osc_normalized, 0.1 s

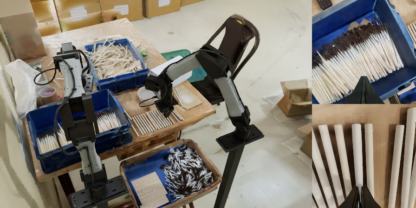R 293 -101 14, -2 -2 -100, 0 -100 2, 5. L 314 268 271, 37 -17 -91, -43 -90 0, 0. Camera -587 363 981, 68 -31 -67, -42 -91 0

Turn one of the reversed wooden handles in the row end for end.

[0.014, 0.004, 0.073, 0.032, -0.039, -0.021, 1.00, 0.000, 0.000, 0.000, 0.000, 0.000, 0.000, 1.00]
